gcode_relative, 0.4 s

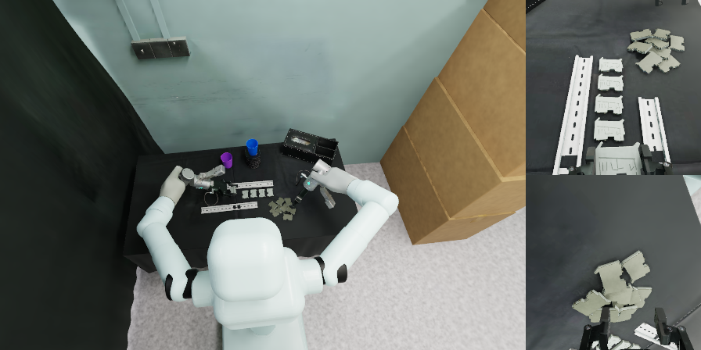R 400 -211 91, -17 44 -88, -74 53 41, 46. L 514 95 82, -1 -79 -61, -100 -4 7, 47. Camera -177 -25 1336, 52 -3 -85, -10 -100 -2

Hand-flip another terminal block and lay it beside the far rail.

T1 G91 G1 X0.6 Y-3.7 Z-11.5 A-6.1 B-5.9 C5.6 S46.9
T2 G91 G1 X4.3 Y0.3 Z-11.6 A8.7 B-1.5 C-1.9 S35.7
